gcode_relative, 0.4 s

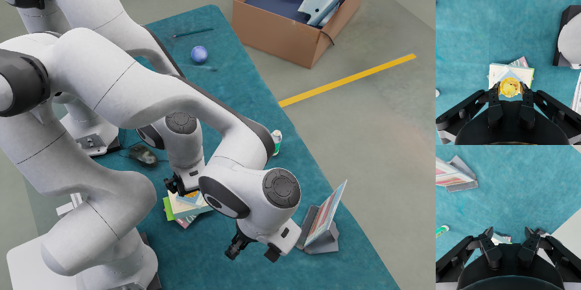R 285 -343 211, -9 14 -99, -85 -53 0, 75. L 221 -122 114, 0 0 -100, -100 -2 0, 43. Camera 113 -615 1080, 21 52 -83, 93 -36 0

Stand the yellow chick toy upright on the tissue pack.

T1 G91 G1 X0.0 Y0.0 Z0.0 A0.0 B0.0 C0.0 S75.1
T2 G91 G1 X0.5 Y-0.9 Z-5.6 A0.1 B-0.1 C0.0 S72.1
